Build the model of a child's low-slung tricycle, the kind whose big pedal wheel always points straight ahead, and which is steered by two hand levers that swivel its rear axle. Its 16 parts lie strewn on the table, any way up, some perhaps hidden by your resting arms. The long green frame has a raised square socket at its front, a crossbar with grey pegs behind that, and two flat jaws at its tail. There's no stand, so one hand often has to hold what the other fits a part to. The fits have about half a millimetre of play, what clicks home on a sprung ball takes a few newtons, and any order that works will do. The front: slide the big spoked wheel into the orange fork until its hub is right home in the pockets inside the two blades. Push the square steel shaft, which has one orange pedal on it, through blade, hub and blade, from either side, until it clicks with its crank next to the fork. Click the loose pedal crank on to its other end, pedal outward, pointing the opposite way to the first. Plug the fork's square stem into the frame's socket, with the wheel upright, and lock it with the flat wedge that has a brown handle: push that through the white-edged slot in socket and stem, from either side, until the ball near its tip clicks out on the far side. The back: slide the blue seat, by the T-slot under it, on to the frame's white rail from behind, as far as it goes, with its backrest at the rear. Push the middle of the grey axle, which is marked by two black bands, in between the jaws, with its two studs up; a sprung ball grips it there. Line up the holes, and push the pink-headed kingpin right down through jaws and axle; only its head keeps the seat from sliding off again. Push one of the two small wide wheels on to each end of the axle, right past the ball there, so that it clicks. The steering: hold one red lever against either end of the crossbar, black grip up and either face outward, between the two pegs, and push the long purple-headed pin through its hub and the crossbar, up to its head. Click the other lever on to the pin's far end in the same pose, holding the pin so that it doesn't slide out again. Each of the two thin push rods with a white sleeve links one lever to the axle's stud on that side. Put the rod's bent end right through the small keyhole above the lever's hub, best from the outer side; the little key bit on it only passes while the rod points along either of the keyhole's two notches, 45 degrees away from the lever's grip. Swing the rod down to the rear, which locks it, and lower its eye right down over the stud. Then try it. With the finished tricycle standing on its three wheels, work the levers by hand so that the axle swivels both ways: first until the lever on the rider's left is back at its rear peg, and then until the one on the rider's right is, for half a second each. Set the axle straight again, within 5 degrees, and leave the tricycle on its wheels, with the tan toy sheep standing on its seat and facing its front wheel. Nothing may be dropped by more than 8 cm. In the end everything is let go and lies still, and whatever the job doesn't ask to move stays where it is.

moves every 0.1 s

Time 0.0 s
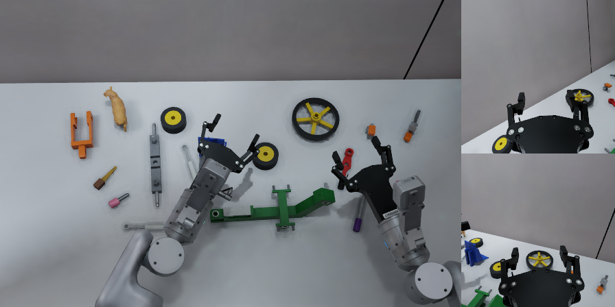C564 R559720360464496593593491536071e605729222 L505715367545490589588520458071e440727236

R504499499497501500500 L494500498497498500500
R507498498495502500500 L488500496494497500500
R515495496491504499500 L478498493489494500500
R521495495486506498500 L469498491485492501500
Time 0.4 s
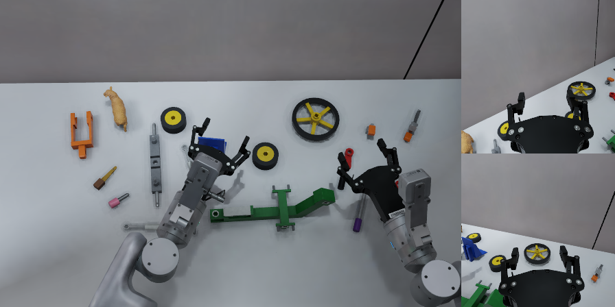C564 R563721359468508594594495532071e606728221 L498716365539503592591515461071e439727234

R524491494486507498500 L467495488485492501500
R523490494486506498500 L466495488484491501500
R524490494486506498500 L467495488484491501500
R525488495486507498500 L467493489485491500500
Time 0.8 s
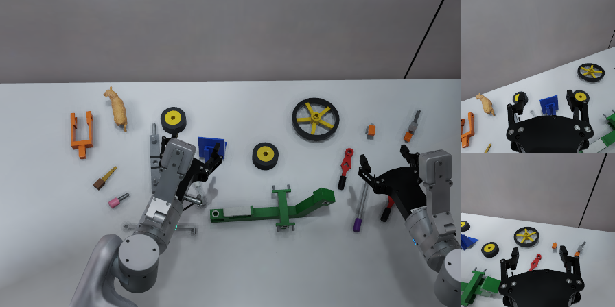C564 R573720356477532592597499524071e607728224 L484716360527528592595507470071e437727232

R524489495486507498500 L466493490485491500500
R522487496487507499500 L467492490485491500500
R522488496486507499500 L468491491485491500500
R522488496486507500500 L468491491485491500500
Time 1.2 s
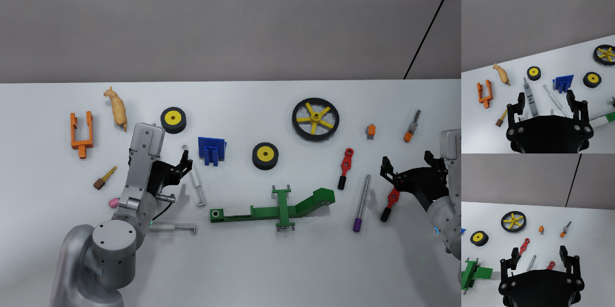C564 R581717354486552585599502515071e607726234 L471715355515549586598501481071e439726237

R523488497487506498500 L469490492486491500500
R528495495484507496500e561454528 L462497489483491503500e438458525
R525497495486506496500e547460523 L465499489484492504500e451462521
R525497495487506496500e533466521 L464498489485492504500e462467520
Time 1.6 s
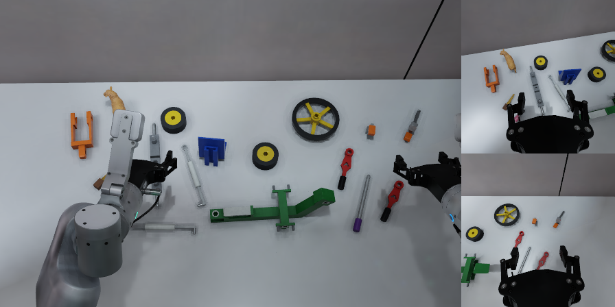C564 R587716352492565576600503508071e622715242 L463714352510562578599498489071e427718244

R522496496489505496500e524472517 L468497491487493503500e469469516
R516494500493503498500 L475496495491494503500e473471512
R511496500495503499500 L482495498494496503500
R509497500496503499500e519476504 L488497498495497502500
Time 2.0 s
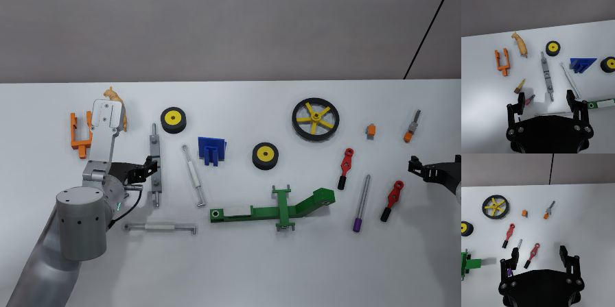C564 R593714351496573568600502503071e629707247 L456714349503572569600499496071e417707248

R505498500e521475501 L491497500498498501500
R507499500498501498500 L491498499498498501500
R505500499497501499500 L492500498497498500500e484479500
R507498500497502499500e513479502 L489498499497498501500e483476501
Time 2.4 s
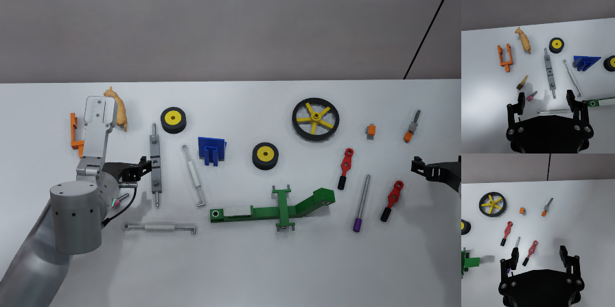C564 R594714350498576565600501502071e634700248 L453714349502575566600499499071e411700249

R508498500497502499500e516475501 L489498498497498502500
R507498500 L493498499
R502499500 L497499500e492488500
Re504495499 Le493489500
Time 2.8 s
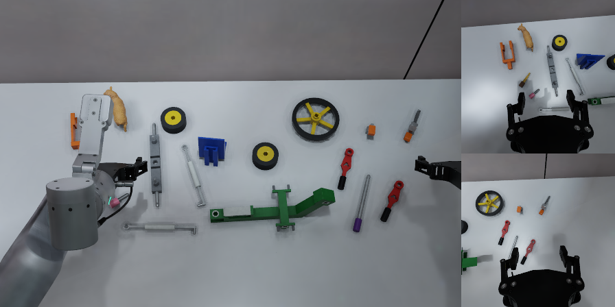C564 R595714350499577564600500501071e637695249 L452714348501576564600499500071e408695249

Re504495499 L497499501
R502499500
hold
hold
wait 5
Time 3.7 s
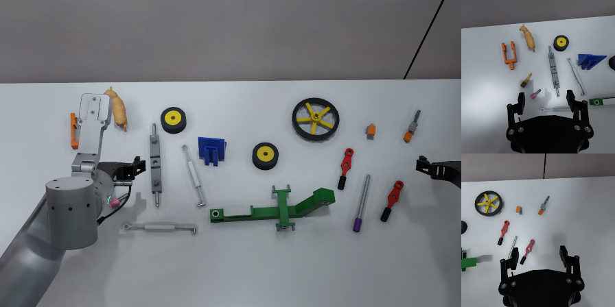C564 R596714350500577564600500501071e638693249 L451713349499576565600500500071e407694249

R495506506501500500460 L494506504499499500488
R490512512502499500460 L489513509498498500488
R481520517501498501462e493503511 L485521514497498500493e496492502
R479524520501498501480e493500513 L483526516496498499500e495489503
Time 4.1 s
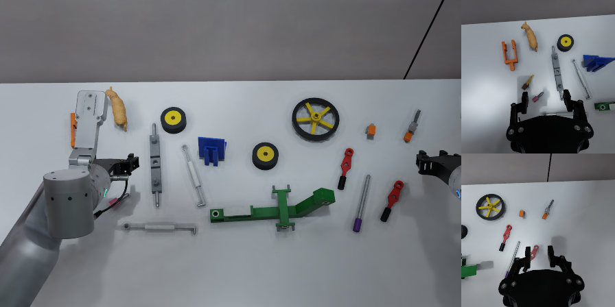C564 R592719356499575566600500502026e635695251 L447720353499578562600499502060e407693250

R480522522502499500491 L476524517496497501500
R478523522502499501500 L478524517496497501500
R477524521502498501500 L482525516496498500500e502495508
R478524521502498501500e486506514 L482526517496498499500e501493509
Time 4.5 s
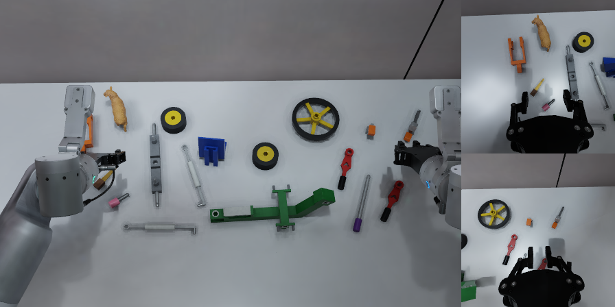C564 R585728365498572569600500503021e630699256 L439730360497581558600500506060e407692252

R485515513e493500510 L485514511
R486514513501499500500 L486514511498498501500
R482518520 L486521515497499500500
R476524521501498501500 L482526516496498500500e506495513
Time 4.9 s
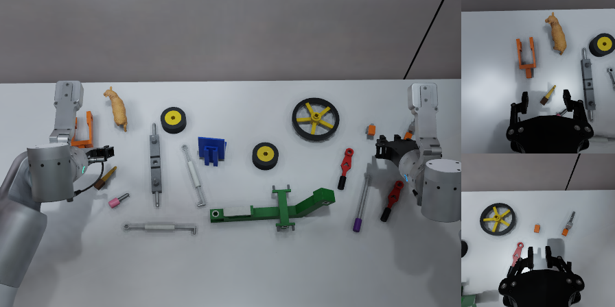C564 R579735372497571571600500504021e625700261 L432738366495583555600500508060e409691255

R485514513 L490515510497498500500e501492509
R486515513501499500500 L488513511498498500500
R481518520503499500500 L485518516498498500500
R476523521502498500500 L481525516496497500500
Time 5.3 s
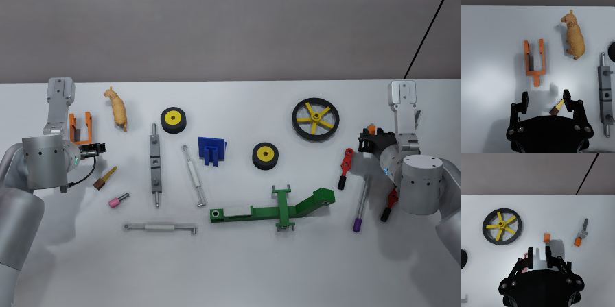C564 R573741379496568573600500506021e620702265 L425745371493585552599501511060e411690260

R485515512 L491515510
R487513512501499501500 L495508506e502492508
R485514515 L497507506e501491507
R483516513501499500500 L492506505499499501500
